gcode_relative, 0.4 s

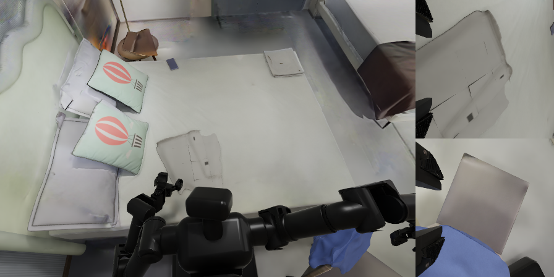R -94 -766 415, -29 -2 -96, 40 91 -14, 55. L 378 209 177, 75 -20 -64, -27 -96 -1, 82. Camera -92 15 1394, 51 -3 -86, -8 -100 -2

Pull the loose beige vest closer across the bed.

T1 G91 G1 X34.6 Y8.2 Z30.1 A-2.9 B-6.4 C-3.6 S55.0
T2 G91 G1 X3.4 Y-4.7 Z-9.2 A0.6 B1.2 C-2.6 S82.4
